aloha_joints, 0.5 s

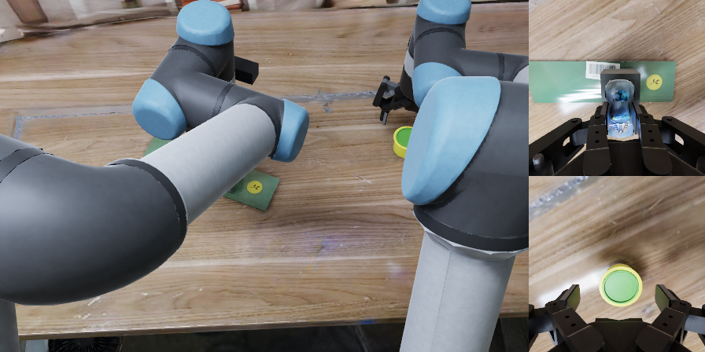R joints -192 -61 98 -127 -90 15, 636 -251 60, 0 0 -100, -45 -89 0, 85. L joints -207 -69 103 -123 -90 -1, 573 103 104, 0 0 -100, -45 -89 0, 24. Camera -104 66 1009, 56 -4 -82, -7 -100 0
[-3.621, -1.201, 1.793, -2.155, -1.570, -0.012, 0.29, -3.350, -1.059, 1.702, -2.210, -1.568, 0.257, 1.00]

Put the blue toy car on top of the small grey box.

[-3.622, -1.164, 1.776, -2.175, -1.570, -0.006, 0.00, -3.353, -1.050, 1.728, -2.251, -1.567, 0.252, 0.89]
